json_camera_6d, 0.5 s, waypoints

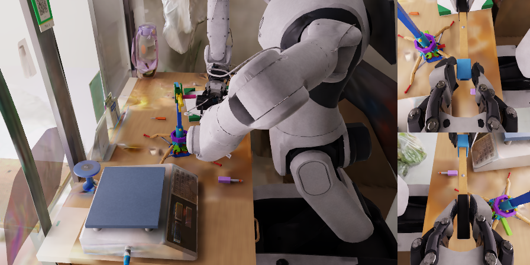R 55 -78 1232, -8 91 -40, -100 -7 6, 20. L 45 2 1118, 9 -8 99, 100 3 -8, 24. Camera 825, 0 -82 -58
{"right": {"position": [0.055, -0.078, 1.232], "rotation": [-0.028, -0.404, -0.914, -0.996, -0.065, 0.059], "gripper": 0.020}, "left": {"position": [0.045, 0.002, 1.118], "rotation": [0.021, -0.996, -0.086, 0.996, 0.028, -0.084], "gripper": 0.024}}

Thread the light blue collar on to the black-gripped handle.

{"right": {"position": [0.055, -0.078, 1.232], "rotation": [-0.029, -0.404, -0.914, -0.996, -0.066, 0.061], "gripper": 0.003}, "left": {"position": [0.046, -0.002, 1.124], "rotation": [0.021, -0.996, -0.087, 0.996, 0.028, -0.085], "gripper": 0.007}}
